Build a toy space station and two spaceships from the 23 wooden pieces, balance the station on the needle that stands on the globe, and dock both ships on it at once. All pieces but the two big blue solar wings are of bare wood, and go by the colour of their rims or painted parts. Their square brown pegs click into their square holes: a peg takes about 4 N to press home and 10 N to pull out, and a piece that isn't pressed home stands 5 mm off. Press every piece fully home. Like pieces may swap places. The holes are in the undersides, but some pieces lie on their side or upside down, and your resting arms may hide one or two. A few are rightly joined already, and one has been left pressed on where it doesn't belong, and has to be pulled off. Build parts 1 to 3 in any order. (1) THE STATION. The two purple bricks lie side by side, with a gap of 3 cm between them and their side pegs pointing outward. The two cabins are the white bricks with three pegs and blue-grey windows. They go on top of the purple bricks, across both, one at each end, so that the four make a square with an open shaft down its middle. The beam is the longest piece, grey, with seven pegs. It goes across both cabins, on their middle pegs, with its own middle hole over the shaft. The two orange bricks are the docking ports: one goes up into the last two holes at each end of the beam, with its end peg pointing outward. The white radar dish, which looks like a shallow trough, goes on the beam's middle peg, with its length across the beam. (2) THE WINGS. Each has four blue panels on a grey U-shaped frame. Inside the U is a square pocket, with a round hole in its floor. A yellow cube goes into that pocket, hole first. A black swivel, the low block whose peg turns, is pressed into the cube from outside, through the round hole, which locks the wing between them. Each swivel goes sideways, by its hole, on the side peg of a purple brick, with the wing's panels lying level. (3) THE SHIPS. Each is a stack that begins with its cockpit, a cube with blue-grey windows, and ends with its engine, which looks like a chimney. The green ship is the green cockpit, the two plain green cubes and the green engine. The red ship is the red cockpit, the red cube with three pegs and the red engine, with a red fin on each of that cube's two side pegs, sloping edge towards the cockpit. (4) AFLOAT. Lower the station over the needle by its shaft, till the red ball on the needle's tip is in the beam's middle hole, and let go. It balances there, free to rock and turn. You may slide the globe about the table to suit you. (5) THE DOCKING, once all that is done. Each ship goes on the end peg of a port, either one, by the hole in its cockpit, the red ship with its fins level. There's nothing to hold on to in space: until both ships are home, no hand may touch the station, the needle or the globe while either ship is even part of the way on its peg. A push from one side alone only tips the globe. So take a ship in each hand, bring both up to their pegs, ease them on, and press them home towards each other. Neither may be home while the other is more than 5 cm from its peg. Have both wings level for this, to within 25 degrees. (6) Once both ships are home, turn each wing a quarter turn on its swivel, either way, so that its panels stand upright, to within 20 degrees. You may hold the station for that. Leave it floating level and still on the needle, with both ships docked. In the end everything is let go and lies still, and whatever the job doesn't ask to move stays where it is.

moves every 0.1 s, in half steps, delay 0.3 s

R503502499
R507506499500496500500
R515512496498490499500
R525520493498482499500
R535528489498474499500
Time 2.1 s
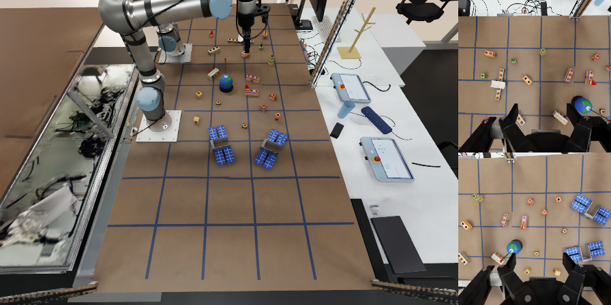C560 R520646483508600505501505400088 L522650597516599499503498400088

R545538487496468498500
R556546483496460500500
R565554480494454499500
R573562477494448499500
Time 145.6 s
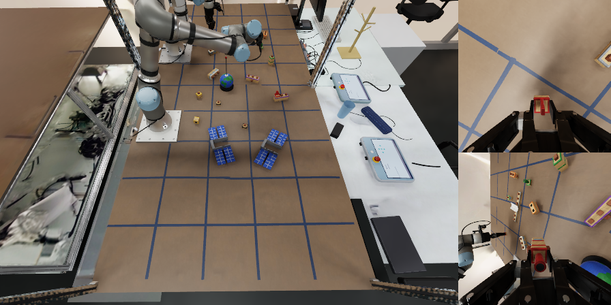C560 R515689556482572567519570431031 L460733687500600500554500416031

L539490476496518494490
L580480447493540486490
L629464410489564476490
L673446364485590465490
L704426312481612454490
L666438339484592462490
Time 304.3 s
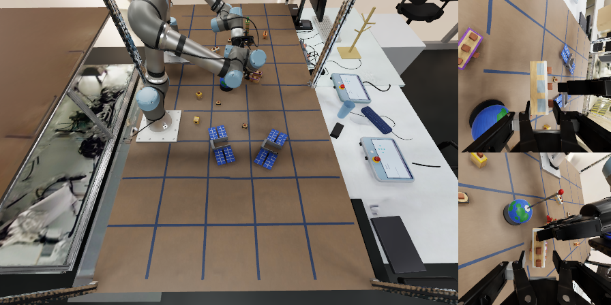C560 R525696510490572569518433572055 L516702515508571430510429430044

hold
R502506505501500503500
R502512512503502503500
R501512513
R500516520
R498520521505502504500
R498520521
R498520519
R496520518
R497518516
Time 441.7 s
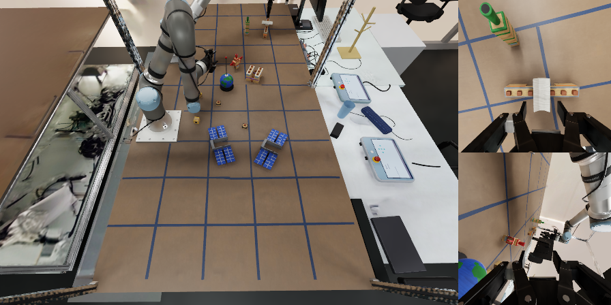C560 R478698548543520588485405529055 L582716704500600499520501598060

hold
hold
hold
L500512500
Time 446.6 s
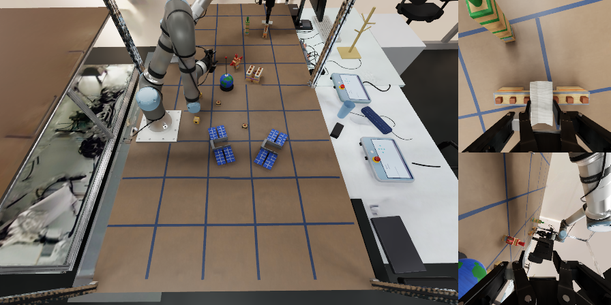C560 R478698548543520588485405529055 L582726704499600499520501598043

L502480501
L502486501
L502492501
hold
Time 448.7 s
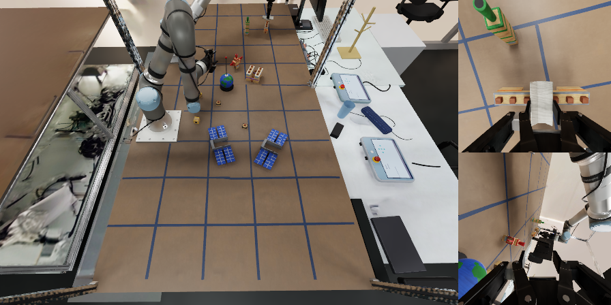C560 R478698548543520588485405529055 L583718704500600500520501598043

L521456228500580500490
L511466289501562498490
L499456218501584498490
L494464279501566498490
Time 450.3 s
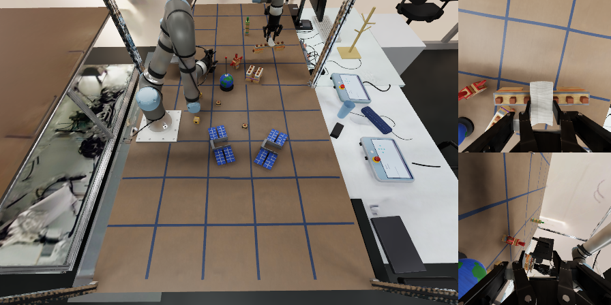C560 R478698548543520588485405529055 L572703591499600500599501516043

L361472304499578497490
L380476341499566497490
L414484393501546498490
L447488436500528500490
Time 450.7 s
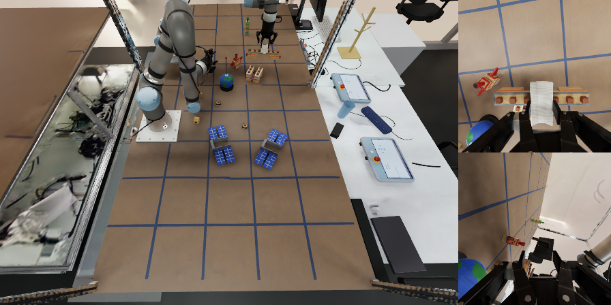C560 R478698548543520588485405529055 L558700567499600500599501485043

L473492466500514500490
L487494484500506500490
L492496492
L497496497
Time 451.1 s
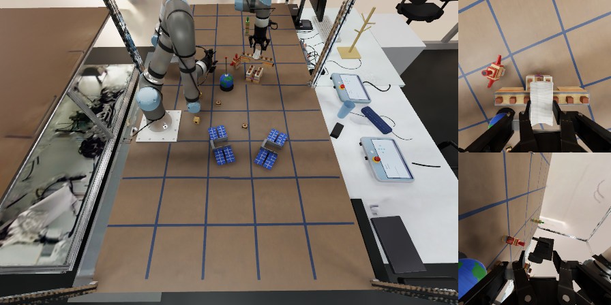C560 R478698548543520588485405529055 L546698552499600500593500463043

L498498499
hold
hold
hold
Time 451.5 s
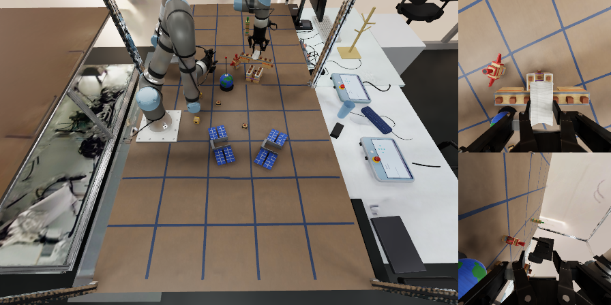C560 R478698548543520588485405529055 L545698550499600500592501462043

L502520501
L502560501
L502578501
L500574500
L500554500
L500534500
L502518501
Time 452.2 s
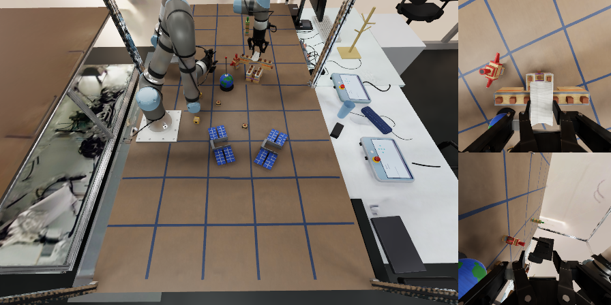C560 R478698548543520588485405529055 L545702550500600500592500462043

L502512501
L502508501
L502506501
hold
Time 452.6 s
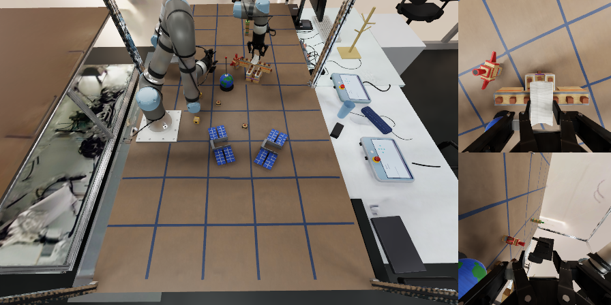C560 R478698548543520588485405529055 L545707550500600500592500462043

hold
hold
hold
hold
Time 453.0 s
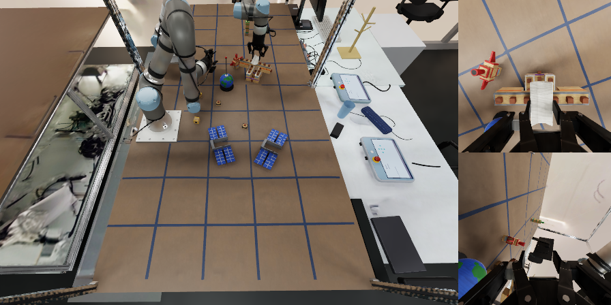C560 R478698548543520588485405529055 L545708550500600500592500462043

hold
L500500500
L498502499
L498504499
L498506499
L498508499
L498510499
L498510499
L498512499
L498512499501500498490
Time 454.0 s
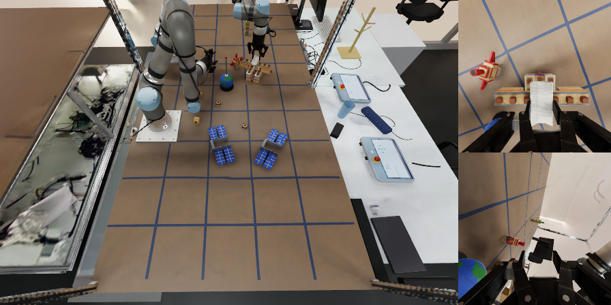C560 R478698548543520588485405529055 L545708550500600500592500462043

L498512499
L498512499
L498512499
L498510499
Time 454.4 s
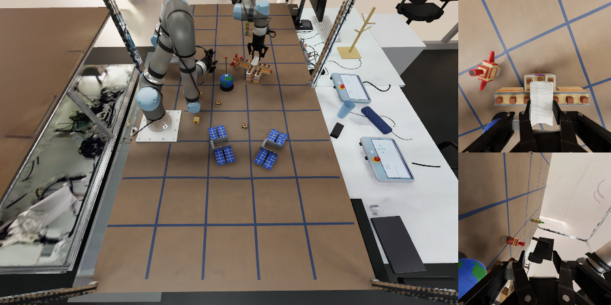C560 R478698548543520588485405529055 L545709550500600500592500462043

L498508499
L498508499
L498506499
L498504499
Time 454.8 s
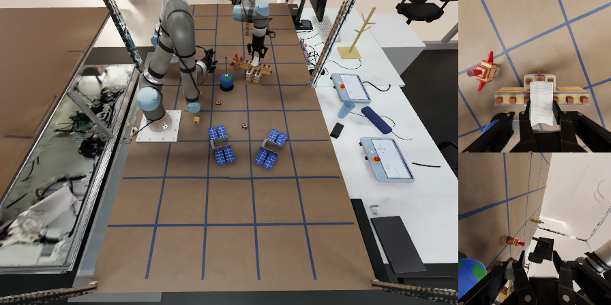C560 R478698548543520588485405529055 L545710550501600500592500462043

hold
hold
hold
L500502500
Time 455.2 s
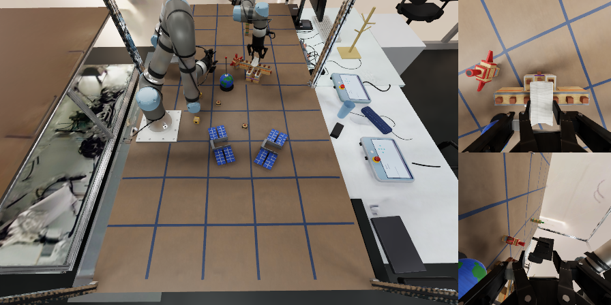C560 R478698548543520588485405529055 L545711550501600500592500462043

L500506500
L500510500
L500512500
L500516500
L500518500
L500520500
L500522500
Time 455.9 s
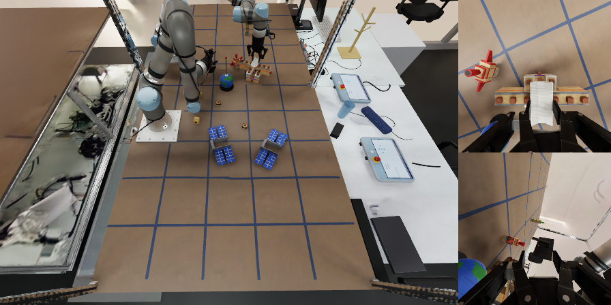C560 R478698548543520588485405529055 L545712550501600500592500462043

L502520501
L502516501
L502514501
L500510500
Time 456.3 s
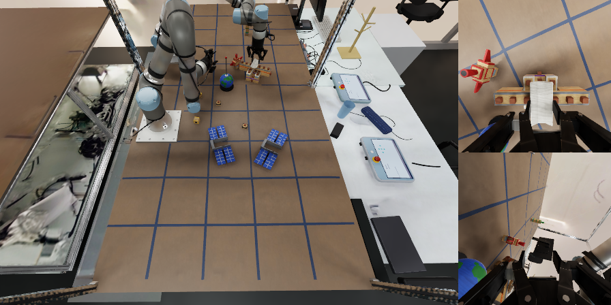C560 R478698548543520588485405529055 L545715550500600500592500462043

L500508500
L500506500
L500504500
L500504500
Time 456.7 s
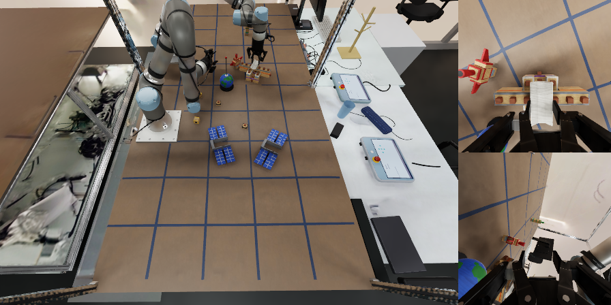C560 R478698548543520588485405529055 L545717550500600500592500462043

hold
L500504500
hold
hold
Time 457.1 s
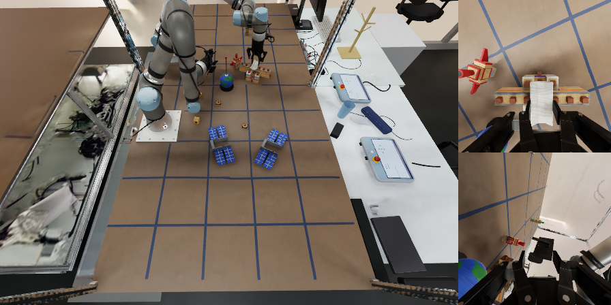C560 R478698548543520588485405529055 L545717550501600500592500462043

L500502500
L500502500
L500502500
L500504500
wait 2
L500504500
L500506500
L500506500
L500506500
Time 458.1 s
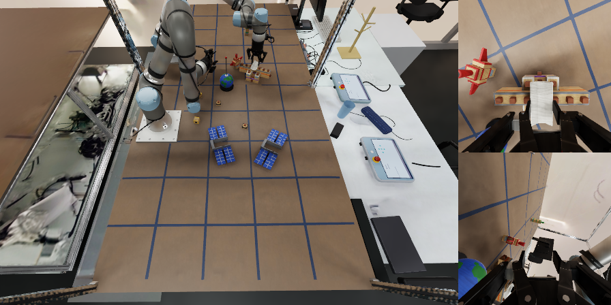C560 R478698548543520588485405529055 L545718550501600500592500462043

L500506500
L500508500
L499508502
L499506502
L499506502
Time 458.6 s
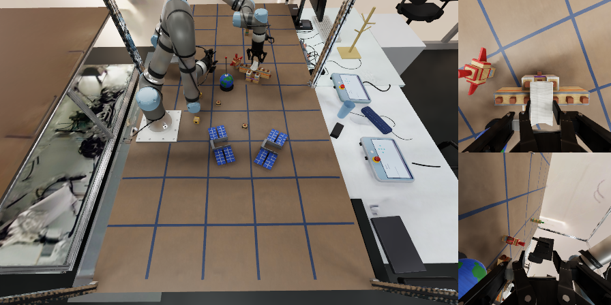C560 R478698548543520588485405529055 L545719550501600500592500462043

L500504500
L500504500
L500504500
hold
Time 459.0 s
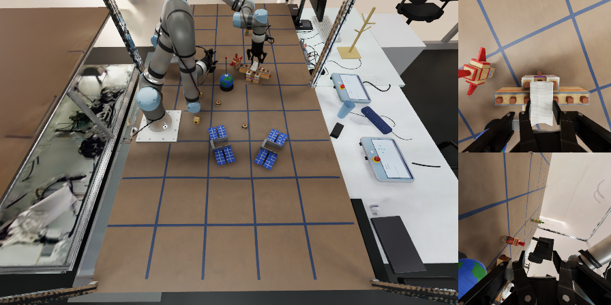C560 R478698548543520588485405529055 L545719550501600500592499462043

hold
L500504500
hold
L500504500
L500504500
L500504500
L500504500
L500506500
L500500500
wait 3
L500500500500500500525
L500500500500500500525
L500500500500500500525
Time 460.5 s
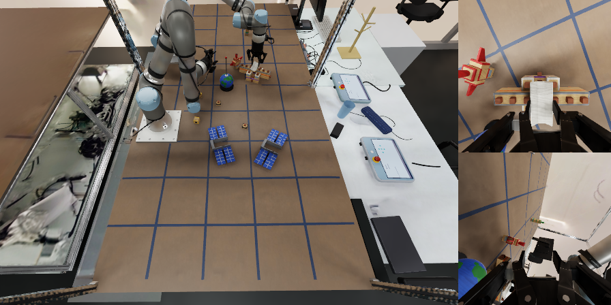C560 R478698548543520588485405529055 L545720550501600500592499462043

L500500500500500500525
L500500500500500500523
L500500500500500500508
hold
